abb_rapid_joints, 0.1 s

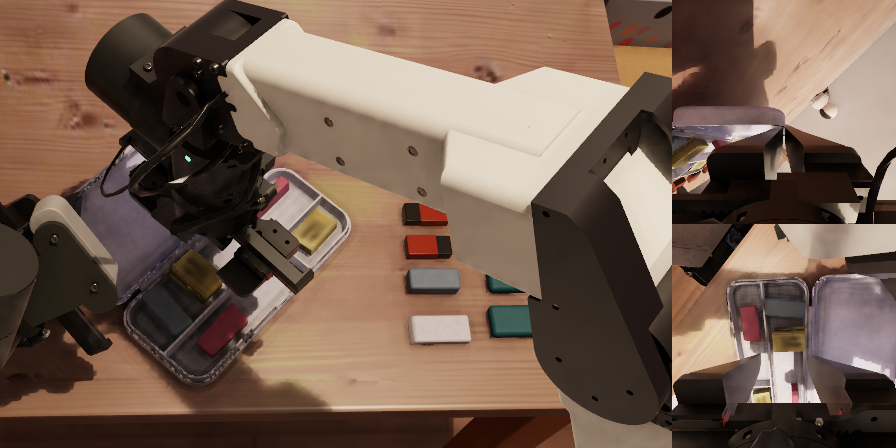R joints 46 121 93 -61 1 92, 279 -10 54, 1 0 -100, 71 70 0, 49. L joints -44 92 21 43 -22 34, 311 98 74, 84 -28 -46, 53 57 63, 2. Camera -22 4 696, 45 -16 -88, -6 -99 15
T_ROB_R: MoveAbsJ [45.6,121.3,93.0,-61.0,1.2,91.6], vmax, fine, tool0;
T_ROB_R: g_MoveTo 48.8;
T_ROB_L: MoveAbsJ [-44.1,92.2,21.3,42.6,-22.4,33.7], vmax, fine, tool0;
T_ROB_L: g_MoveTo 2.1;

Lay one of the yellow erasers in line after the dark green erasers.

T_ROB_R: MoveAbsJ [46.9,123.2,93.1,-59.2,1.3,89.2], vmax, fine, tool0;
T_ROB_R: g_MoveTo 50.0;
T_ROB_L: g_MoveTo 0.0;
